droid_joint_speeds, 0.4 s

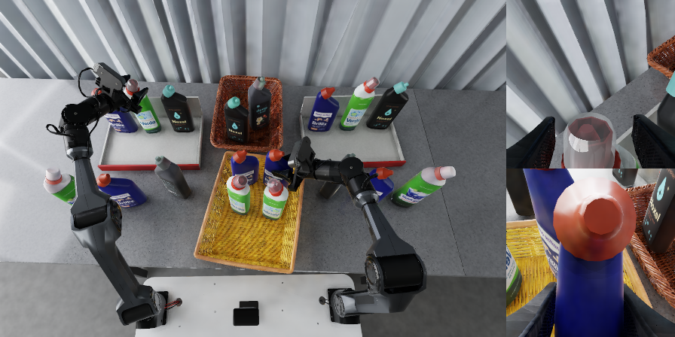R joints 4 95 -68 65 56 -95, 374 -97 156, 33 80 -51, 92 -39 -2, 41. L joints 16 132 -136 -53 54 76, 612 334 251, 84 -41 -35, -52 -79 -33, 57. Camera -4 -8 926, 44 -1 -90, -2 -100 1

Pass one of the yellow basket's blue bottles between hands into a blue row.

[0.01, 0.00, -0.31, -0.28, 0.18, 0.37, 1.00, 0.00, 0.00, 0.00, 0.00, 0.00, 0.00, 0.43]
